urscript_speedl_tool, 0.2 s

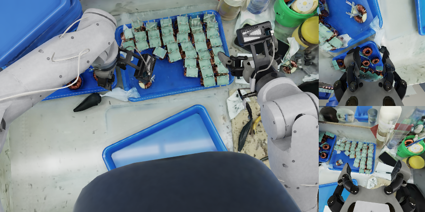R 205 814 299, -23 56 80, 96 -1 28, 121. L -131 936 253, 3 100 -8, -25 -7 -97, 59. Camera 1034, 0 98 18, 100 0 0

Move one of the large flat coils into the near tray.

speedl(in_tool([0.000, 0.000, 0.000, 0.00, 0.00, 0.00]), a=5) # right
rq_move(0) # right
speedl(in_tool([-0.097, 0.033, 0.020, 0.13, -0.18, 1.09]), a=5) # left
rq_move(129) # left
